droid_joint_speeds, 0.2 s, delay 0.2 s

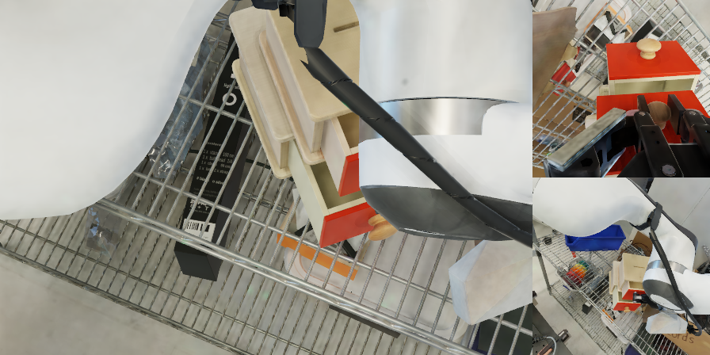R joints 18 55 -58 -93 70 106 -109, 634 -232 164, 15 32 -94, -73 67 11, 24. Camera 328 -244 888, 32 16 -93, 46 -89 0

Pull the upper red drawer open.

[0.08, 0.00, 0.00, -0.01, 0.02, 0.03, 0.06, 1.00]
